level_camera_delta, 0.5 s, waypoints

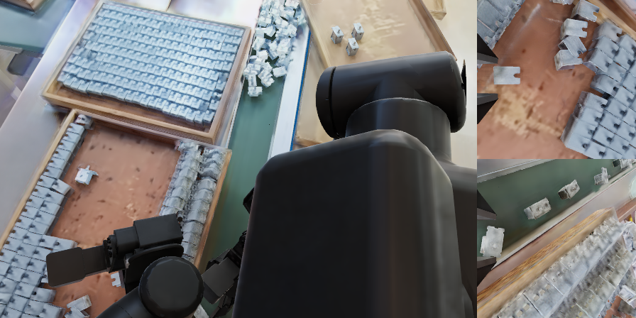R -62 776 26, -48 71 -52, -73 0 68, 39. L -210 681 79, -38 92 -9, -30 -3 95, 32. Camera 830, 0 91 42, 100 0 0

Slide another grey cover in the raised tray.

R500500500500500500501 L465509483499498499468
